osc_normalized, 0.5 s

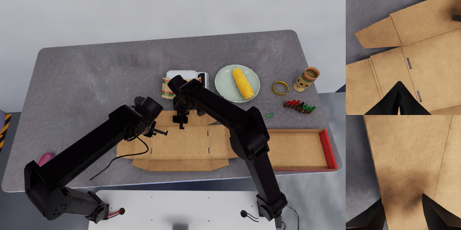R 375 11 29, 2 28 -96, -100 5 -1, 39. L 288 124 125, 32 3 -95, -33 -94 -14, 0. Camera 0 -14 878, 41 4 -91, -2 -100 -5

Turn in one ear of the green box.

[-0.005, 0.000, 0.056, -0.001, -0.001, -0.007, 0.86, 0.218, 0.153, 0.002, -0.175, 0.059, 0.437, 1.00]
